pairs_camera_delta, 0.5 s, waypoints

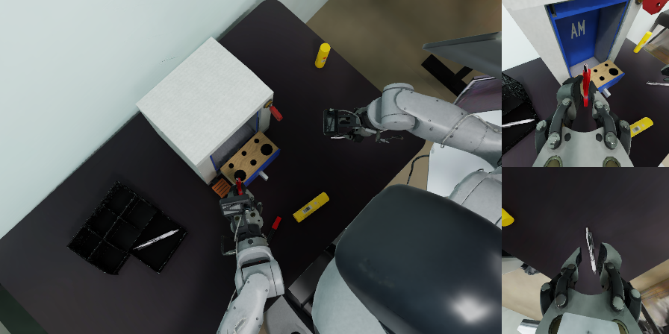R 281 -108 1308, -32 16 93, 5 -98 19, 29. L -29 54 1132, -21 -84 50, 97 -23 2, 9. Camera 1334, 0 -19 -98

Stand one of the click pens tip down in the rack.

R: position x=+2 y=+0 z=+1 rotation rx=+0.1 ry=+0.2 rz=+0.0 grip=+1 | L: position x=+22 y=-82 z=-20 rotation rx=+13.6 ry=-5.9 rz=-3.3 grip=-7
